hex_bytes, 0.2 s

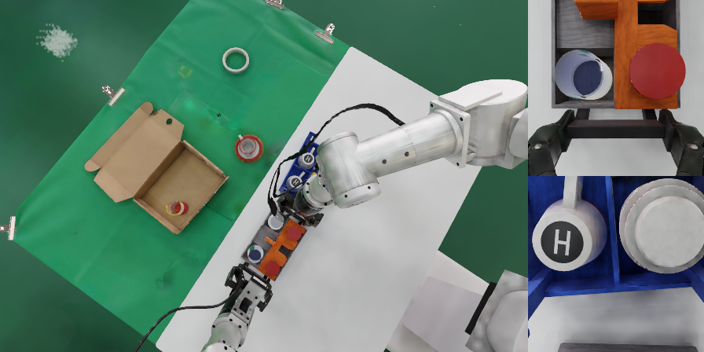R 92 821 5, -14 97 -21, 83 0 -56, 76. L -23 822 -165, 19 94 28, 83 0 -56, 76. Camera 886, 0 99 15, 100 0 0

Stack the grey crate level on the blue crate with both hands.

7CB8017398008008007B684580373E8008008007B8
